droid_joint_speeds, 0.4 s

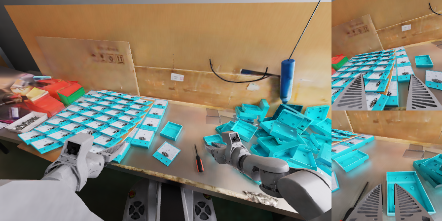R joints -116 -25 3 -141 28 -52 -7, 220 -202 29, 78 19 -59, 23 -97 0, 31. L joints 167 45 -23 -165 -27 19 33, 109 246 195, 93 -4 -38, -15 -95 -27, 119. Base. Camera -234 26 578, 81 0 -59, 0 -100 0

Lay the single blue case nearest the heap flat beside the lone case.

[0.01, 0.00, -0.01, 0.00, 0.00, 0.01, 0.00, 0.73, 0.00, 0.00, 0.00, 0.00, 0.00, 0.00, 0.00, 0.01, 0.000, 0.000, 0.000]
